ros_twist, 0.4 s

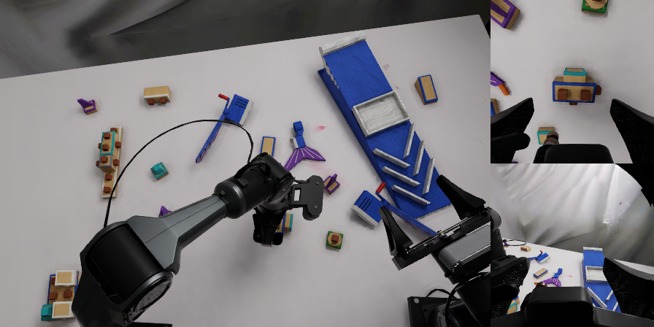R 181 -224 241, 93 36 -1, 36 -93 4, 100. L 236 -1 63, 1 -2 -100, -97 22 -1, 100. Camera -4 -1 843, 42 6 -91, -8 -99 -10

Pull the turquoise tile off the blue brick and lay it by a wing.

right_twist: {linear: {x: 0.000, y: 0.000, z: 0.000}, angular: {x: 0.00, y: 0.00, z: 0.00}}
right_gripper: {position: 0.100}
left_twist: {linear: {x: 0.001, y: 0.000, z: 0.001}, angular: {x: 0.00, y: 0.00, z: 0.00}}
left_gripper: {position: 0.100}
